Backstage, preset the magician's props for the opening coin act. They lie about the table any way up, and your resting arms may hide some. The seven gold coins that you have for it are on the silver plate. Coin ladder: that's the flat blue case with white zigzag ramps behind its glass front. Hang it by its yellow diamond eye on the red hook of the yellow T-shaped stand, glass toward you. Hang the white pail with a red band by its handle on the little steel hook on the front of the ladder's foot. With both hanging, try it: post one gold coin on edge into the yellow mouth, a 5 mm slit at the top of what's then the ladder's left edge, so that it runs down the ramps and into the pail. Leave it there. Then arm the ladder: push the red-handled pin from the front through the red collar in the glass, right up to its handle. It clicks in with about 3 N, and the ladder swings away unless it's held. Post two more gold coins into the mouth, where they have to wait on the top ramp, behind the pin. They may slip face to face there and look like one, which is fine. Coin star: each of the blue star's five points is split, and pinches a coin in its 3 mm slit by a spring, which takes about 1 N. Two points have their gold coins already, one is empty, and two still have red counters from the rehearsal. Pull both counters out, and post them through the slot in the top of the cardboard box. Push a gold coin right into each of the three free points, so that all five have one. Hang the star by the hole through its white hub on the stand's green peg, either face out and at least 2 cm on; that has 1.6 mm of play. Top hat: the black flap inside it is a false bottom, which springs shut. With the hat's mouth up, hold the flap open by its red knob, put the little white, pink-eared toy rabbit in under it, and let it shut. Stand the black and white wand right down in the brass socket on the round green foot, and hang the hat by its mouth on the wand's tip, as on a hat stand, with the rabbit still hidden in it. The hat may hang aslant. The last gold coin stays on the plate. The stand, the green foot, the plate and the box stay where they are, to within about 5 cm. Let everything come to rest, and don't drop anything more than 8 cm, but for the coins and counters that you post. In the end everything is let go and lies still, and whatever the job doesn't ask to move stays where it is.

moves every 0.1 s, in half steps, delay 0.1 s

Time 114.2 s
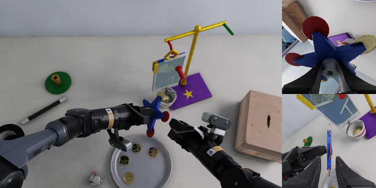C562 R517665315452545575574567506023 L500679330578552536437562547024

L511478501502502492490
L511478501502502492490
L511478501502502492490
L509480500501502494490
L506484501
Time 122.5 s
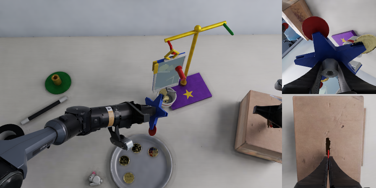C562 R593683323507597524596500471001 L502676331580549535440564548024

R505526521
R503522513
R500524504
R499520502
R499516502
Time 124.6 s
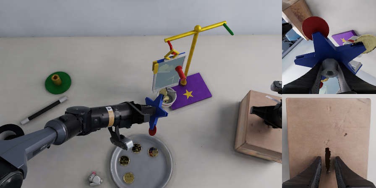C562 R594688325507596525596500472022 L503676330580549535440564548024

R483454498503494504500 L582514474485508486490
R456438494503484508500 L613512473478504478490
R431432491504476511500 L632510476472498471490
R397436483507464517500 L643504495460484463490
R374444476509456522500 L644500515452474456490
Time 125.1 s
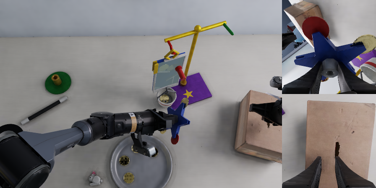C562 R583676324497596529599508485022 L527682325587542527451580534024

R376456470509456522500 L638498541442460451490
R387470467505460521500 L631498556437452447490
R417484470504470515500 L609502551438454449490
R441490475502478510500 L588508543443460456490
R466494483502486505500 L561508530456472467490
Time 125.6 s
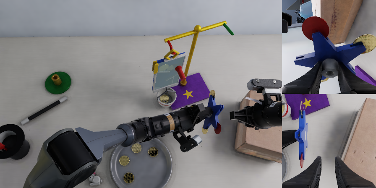C562 R565672320479593531598520507022 L551685334588527539475596488024

R481496488501492503500 L541506520467480477490
R488496492 L523498511482488487490
R492496494 L513492506491494491490
R494496495 L507490504496496494490
R494496495 L505488503496498494490
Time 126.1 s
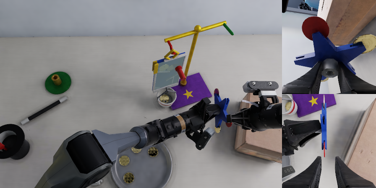C562 R564672319478592531598520509022 L554687336587526542482596478024

R494496495 L506488501
R496498496 L506488501
L506488501
L504492500
L503494499
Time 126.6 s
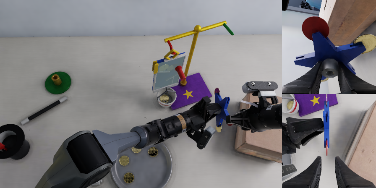C562 R563671318478592531597520510022 L555686336587525543484596476024

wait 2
R498504504
R497508505
R496516509
R493524514
R493530519
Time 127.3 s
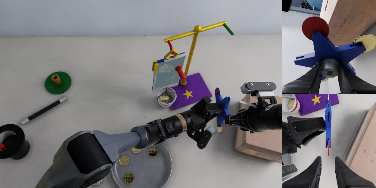C562 R562672319477592531597521511022 L555686336587525543484596476024

R492534521
R496532518
R497528516
R498520513
R499516511
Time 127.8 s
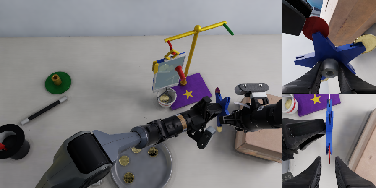C562 R561677321477592531597521511022 L555686336587525543484596476024

R502510510
R503508508
R502508505
R504506506
R504506506
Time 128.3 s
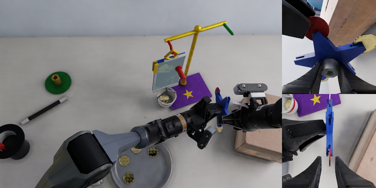C562 R561678321477592531597521511022 L555686336587525543484596476024

R502506505
R501504503
hold
hold
hold
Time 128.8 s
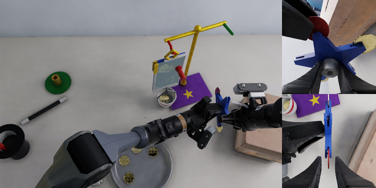C562 R561679322477592531597520510022 L555686336587525543484596476024

R500500500500498500479
R500500500500498500479
R500500500500498500493
hold
hold
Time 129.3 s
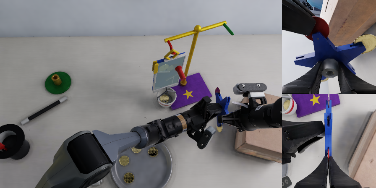C562 R561679322477592531597520511001 L555686336587525543484596476024

hold
R501498498
R502496496 L498500499
R503494490 L500500500
R503490484
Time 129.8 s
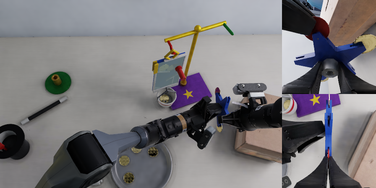C562 R561679322477592531597520511001 L555686336587525543484596476024

R509484473500502500500
R518478464499504497500
R542478469497510492500
R563482475495518488500
R598492491494532481500
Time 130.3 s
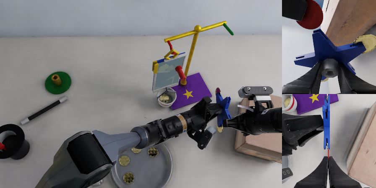C562 R565676317480593530598519507001 L555686336587524543485596476024

R621496504492542476500
R624502510492546476500
R617510511489546477500
R590510507491536482500 L493502501496498507490
R568506507495528487500 L487502500494494513490
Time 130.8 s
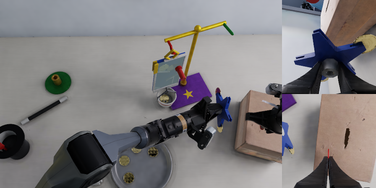C562 R586678318501597526598504479001 L555686336587525543484596476024

R541498507500516491500 L470504494485488526490
R524496505503508495500 L453506490480484537490
R515494505502504496500 L422508473469480549490
R513494504 L398510459462476559490
R511494505 L374512444457474564490
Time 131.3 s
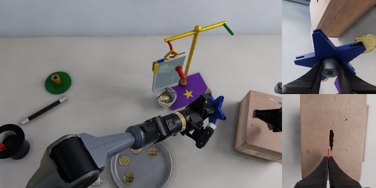C562 R590678318505597525596502474001 L544684334572552546466584459024

R510494503 L359510433458476566490
R508496502 L353520441461480566490
R506496501 L349528453466482564490
R504498502 L348544487476486562490
L347556516483488561490
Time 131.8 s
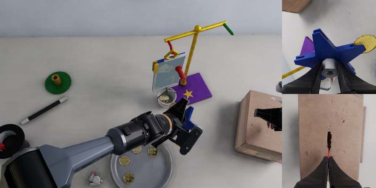C562 R592678319506597525596501473001 L515686324533587537444550434024

L340562544487492563490
L334564556491496564490
L330564555489498564490
L329562549486498564490
L344550537483498556490
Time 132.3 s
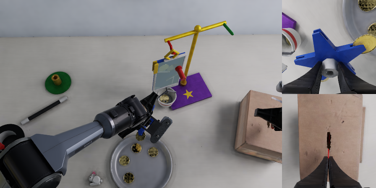C562 R592678319506597525596501473001 L487695334501594533435525429024

L357542523481498551490
L394528512485500539490
L420520505488500530490
L450514502492502521490
L468512497495502515490
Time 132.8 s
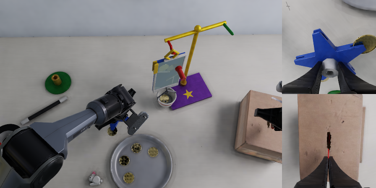C562 R592678319506597525596501473001 L469699339481595526434507426024

L478510496494502513490
L480508495495502511490
L480508495495502511490
L480508495495502511490
L484508497496502509490
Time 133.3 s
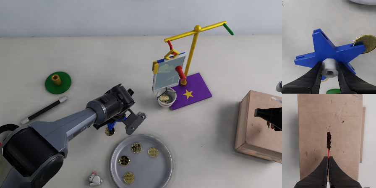C562 R592678319506597525596501473001 L468700338478594525433504426024

L489504499497502505490
L494502499
hold
hold
hold
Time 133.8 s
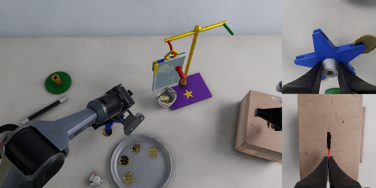C562 R592678319506597525596501473001 L466700338476594524432502426024

R502502505 L498506499
R504504511 L498512499
R505512521 L500524500
R509516527 L500536500
R510522529 L501542498
R510526529 L503544499
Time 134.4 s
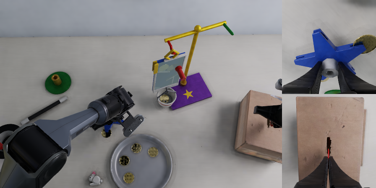C562 R593681323506597525596501473001 L465705338475594523432500427024

R507528521 L503538499
R505528513 L504530500
R502526505 L504520500
R500526500 L504514500
R498522495 L504510500
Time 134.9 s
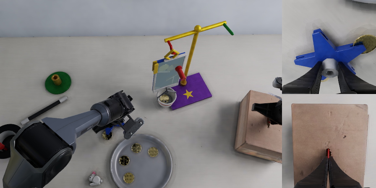C562 R594686326507596526596501472001 L466709338475594524432501427024

R498516495 L503508499
R498512495 L503506499
R498508495 L503506499
R498506495 L504506497
R498506495 L503504499
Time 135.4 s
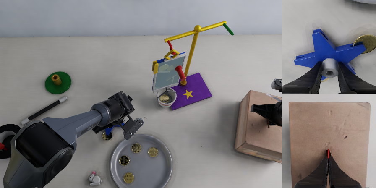C562 R594687326507596526596501472001 L466710338475594524432501427024

R498506495
R498506495
R499504497
hold
hold
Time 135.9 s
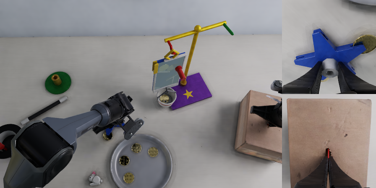C562 R594687325507597525596501472001 L466710338476594524432501426024

hold
R500500500501500498522 L501500498499500502516
R500500500501500498522 L501500498499500502516
R500500500500500500513 L500500500500500500510
hold
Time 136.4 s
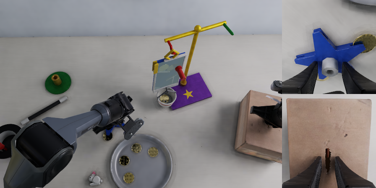C562 R594688325507596525596501472022 L466710338476594524432501426038

hold
hold
hold
hold
hold
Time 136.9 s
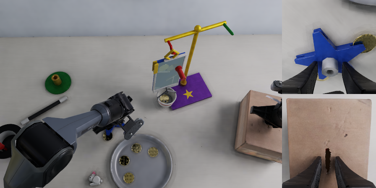C562 R594687325507597525596501472022 L466710338476594524432501426038

R500490500 L503494499
R500482500 L504486497
R492472503499494497500 L508470493
R487462505499488497500 L512454490
R471462508495470493527 L505428489503490495500
R456466512492454489527 L498412490504484491500
R437482514487432485513 L474400494509468482500
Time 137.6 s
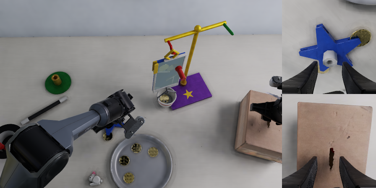C562 R589682327506597524599497489048 L466699337477594526436505424038

R426498515484418483500 L454396498513454473500
R417514515481408480500 L425394499519436465500
R414520511479406479500 L402398494524426461500
R411522508479404479500 L393404487526420457500
R413520504479404479500 L391406482529418454500
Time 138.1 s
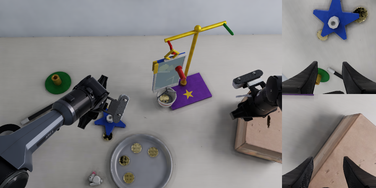C562 R574684330505599516588488545048 L451679337485594532473527408038

R413520500482404478500 L397412474530420452500
R412520497482404478500 L402418467533422452500
R412520492482404478500 L418432466530432457500
R414520489482404478500 L434444467528440462500
R414520484482404478500 L454460475520458472500
